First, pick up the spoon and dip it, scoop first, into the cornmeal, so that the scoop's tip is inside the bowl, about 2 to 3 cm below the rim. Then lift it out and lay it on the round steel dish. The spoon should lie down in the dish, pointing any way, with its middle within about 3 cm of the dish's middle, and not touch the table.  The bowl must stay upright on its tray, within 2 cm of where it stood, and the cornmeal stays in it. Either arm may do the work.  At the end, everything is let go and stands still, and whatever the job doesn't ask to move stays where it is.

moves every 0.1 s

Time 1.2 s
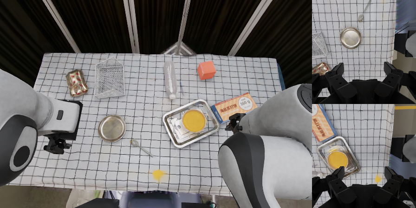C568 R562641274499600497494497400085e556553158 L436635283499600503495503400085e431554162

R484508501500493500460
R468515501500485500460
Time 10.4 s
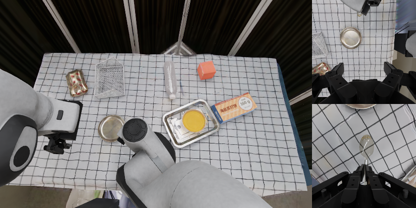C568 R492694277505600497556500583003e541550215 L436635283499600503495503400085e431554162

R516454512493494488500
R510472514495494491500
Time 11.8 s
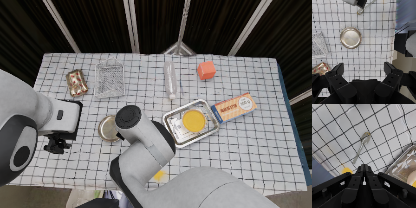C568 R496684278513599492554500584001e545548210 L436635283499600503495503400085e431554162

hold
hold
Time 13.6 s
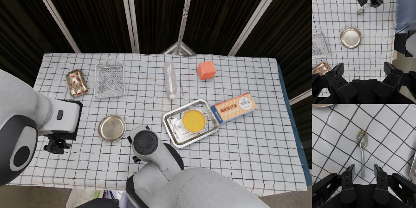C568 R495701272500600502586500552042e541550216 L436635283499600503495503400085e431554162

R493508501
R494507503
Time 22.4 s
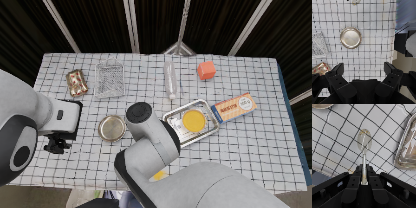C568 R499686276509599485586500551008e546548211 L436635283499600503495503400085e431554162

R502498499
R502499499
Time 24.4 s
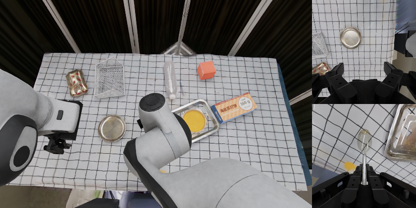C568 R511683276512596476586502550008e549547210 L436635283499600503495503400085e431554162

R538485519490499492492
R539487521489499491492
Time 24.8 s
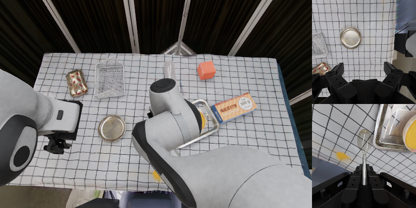C568 R522677278517592466587503550008e550547211 L436635283499600503495503400085e431554162

R539496523488498489492
R541499526487498489492
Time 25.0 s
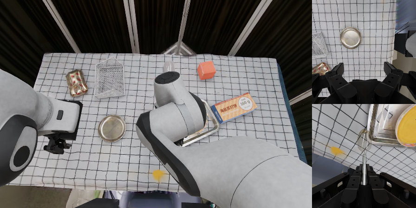C568 R527675279520590461586503550008e550548213 L436635283499600503495503400085e431554162

R544501527486498488492
R549500528484498487492
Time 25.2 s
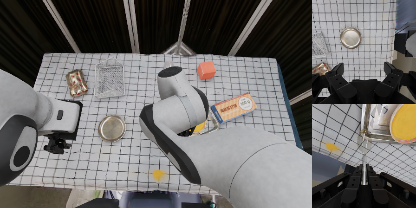C568 R533674281524586456586502551008e550549217 L436635283499600503495503400085e431554162

R540502527487499489492
R542504529486499489492
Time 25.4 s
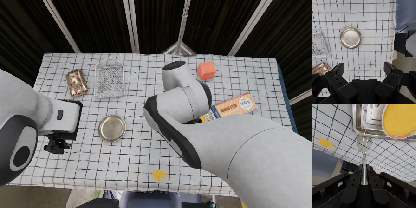C568 R538673283526583450586503550008e549550221 L436635283499600503495503400085e431554162

R544505530485498488492
R550505532484498487492
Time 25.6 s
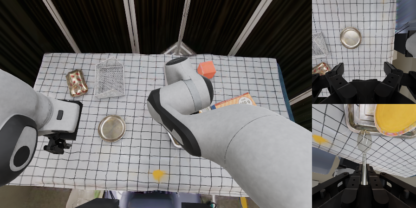C568 R544673285530578445586503551008e548552225 L436635283499600503495503400085e431554162

R540506528487498489492
R537515532488499489492
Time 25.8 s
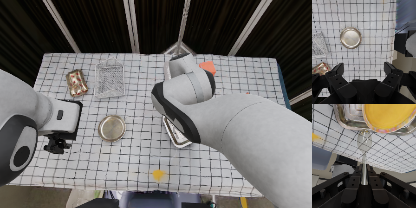C568 R549673287532574441586502550008e548555230 L436635283499600503495503400085e431554162

R534521533488499490492
R530522531489498490492
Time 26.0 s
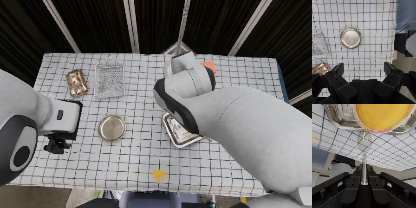C568 R552675290534571438586502550008e547557235 L436635283499600503495503400085e431554162

R521526530492498492492
R512528528494498494492
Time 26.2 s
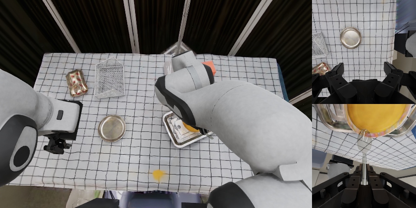C568 R554678292535568436586502550008e546561240 L436635283499600503495503400085e431554162

R507526525496498495492
R504522523497498495492
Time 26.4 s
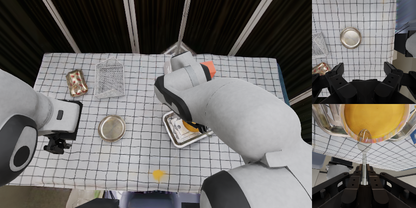C568 R554682294536567435586502550008e545564244 L436635283499600503495503400085e431554162

R503518522497499496492
R502516520498499496492
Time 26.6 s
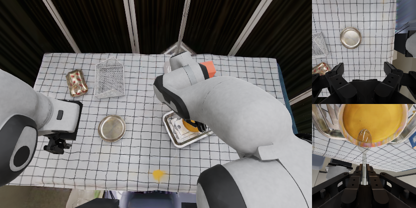C568 R554683296537567435586502551008e544565246 L436635283499600503495503400085e431554162

R502514518498499496492
R501513517498499497492
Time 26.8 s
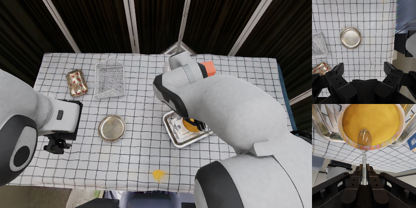C568 R554684298537567436586502551008e544566247 L436635283499600503495503400085e431554162

R501512517497499497492
R500512517497499497492
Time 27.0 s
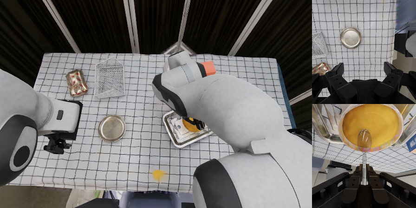C568 R553685299537567436586501551008e543567248 L436635283499600503495503400085e431554162

R501511515497499497492
R502510512497500497492
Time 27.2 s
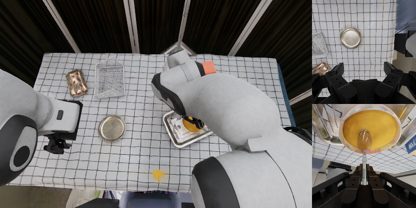C568 R553686300537567436586501551008e543568248 L436635283499600503495503400085e431554162

R504509510497500497492
R504508508497500497492
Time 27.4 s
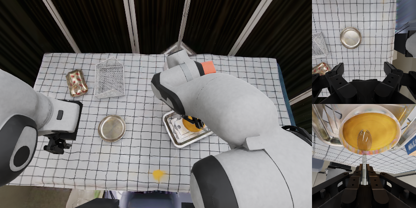C568 R552686300537567436586501551008e543569249 L436635283499600503495503400085e431554162

R504507508497500497492
R504507507497500497492
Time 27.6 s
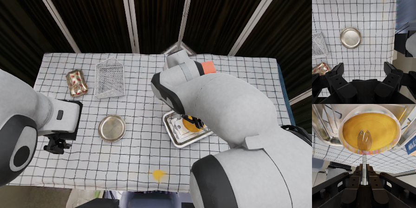C568 R552686300538566435586501551008e542569250 L436635283499600503495503400085e431554162

R504507508498500497492
R504507507
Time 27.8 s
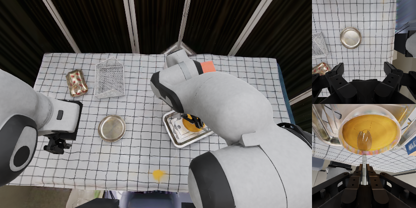C568 R552686301538565434586502551008e542571251 L436635283499600503495503400085e431554162

R505506506
R505506505
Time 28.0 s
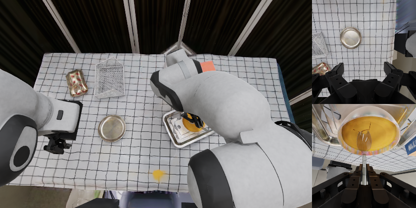C568 R552687301538564433586502551008e542572252 L436635283499600503495503400085e431554162

R504505504
R504505504
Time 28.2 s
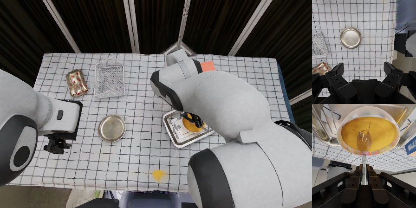C568 R552687301538564433586502551008e542572252 L436635283499600503495503400085e431554162

R504505504
R504505504
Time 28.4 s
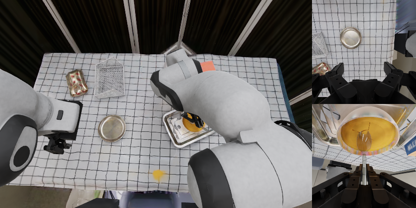C568 R553687302538564433586502551008e542572252 L436635283499600503495503400085e431554162

R504505503
R503505503
R503505503
R507492497 L497500499
R510479491 L493500498
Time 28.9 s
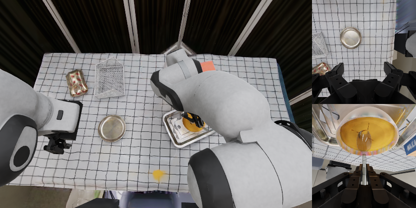C568 R553687302539563433586501551008e543572252 L436635283499600503495503400085e431554162

R501461487 L485500496
R490444483 L477500494
